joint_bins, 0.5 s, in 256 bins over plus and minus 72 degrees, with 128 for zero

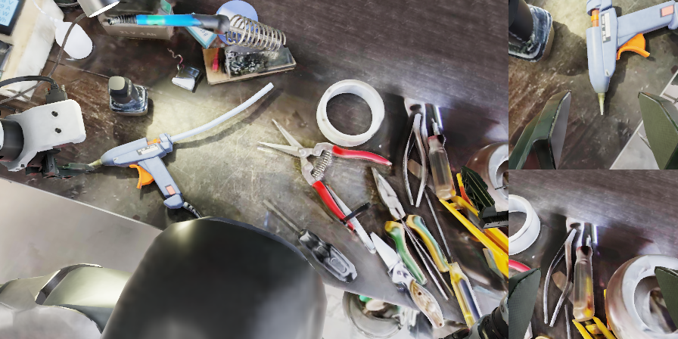R joints -30 -45 -30 -21 -8 76 80, 306 -265 128, 71 36 -61, 41 -91 -5, 82. L joints 46 72 66 -30 -28 38 -79, 148 279 95, 24 -37 -90, -83 -55 0, 52. Camera 110 8 653, 16 6 -98, 34 -94 0

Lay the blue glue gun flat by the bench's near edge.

128 128 128 128 128 128 128 255 128 128 130 128 128 129 127 161
